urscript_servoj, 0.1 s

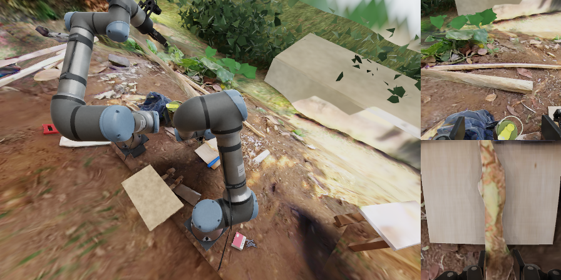R joints -29 -129 -115 -27 94 152, 353 80 69, -7 0 -100, -100 1 7, 35. L joints -44 -54 -111 -85 69 41, 380 391 610, 48 -1 -87, 1 -100 1, 87. Camera -111 -463 1264, 36 37 -86, 72 -70 0
servoj([-0.4986, -2.2525, -2.0140, -0.4782, 1.6365, 2.6484]) # right
rq_move(154) # right
servoj([-0.7714, -0.9386, -1.9332, -1.4796, 1.2079, 0.7166]) # left
rq_move(1) # left

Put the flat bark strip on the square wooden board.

servoj([-0.5011, -2.2994, -2.0060, -0.4412, 1.6370, 2.6455]) # right
rq_move(255) # right
